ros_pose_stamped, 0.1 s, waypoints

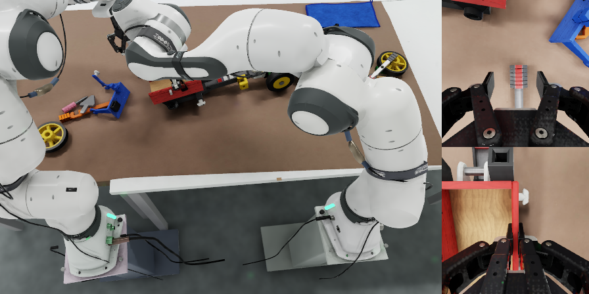R 381 103 123, 2 -29 -96, -98 -20 4, 8. L 550 274 91, -36 -12 -93, -31 95 -1, 58. Camera -235 17 914, 44 -3 -90, -6 -100 0
right_pose: {position: {x: 0.3812, y: 0.1031, z: 0.1226}, orientation: {x: 0.768, y: -0.624, z: 0.100, w: 0.108}}
right_gripper: {position: 0.0085}
left_pose: {position: {x: 0.5496, y: 0.2735, z: 0.0912}, orientation: {x: 0.153, y: -0.969, z: 0.035, w: 0.189}}
left_gripper: {position: 0.0579}

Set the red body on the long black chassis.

right_pose: {position: {x: 0.3848, y: 0.0994, z: 0.1262}, orientation: {x: 0.765, y: -0.627, z: 0.115, w: 0.091}}
right_gripper: {position: 0.0005}
left_pose: {position: {x: 0.5494, y: 0.2734, z: 0.0910}, orientation: {x: 0.156, y: -0.969, z: 0.034, w: 0.190}}
left_gripper: {position: 0.0584}
